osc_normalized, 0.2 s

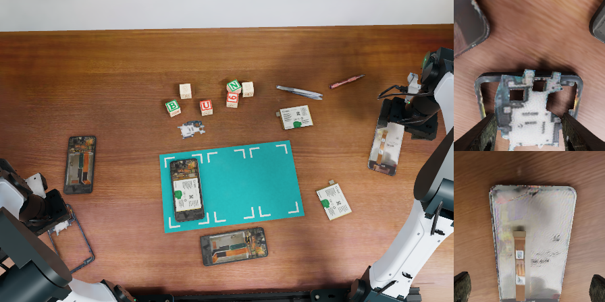R 400 -404 57, 0 0 -100, -36 -93 0, 84. L 205 426 24, -1 -1 -100, 50 -86 1, 45. Camera 37 46 907, 35 -3 -94, -3 -100 1

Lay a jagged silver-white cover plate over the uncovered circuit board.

[0.000, 0.000, 0.000, 0.000, 0.000, 0.000, -0.84, 0.023, -0.115, 0.127, -0.013, 0.026, -0.151, 0.16]
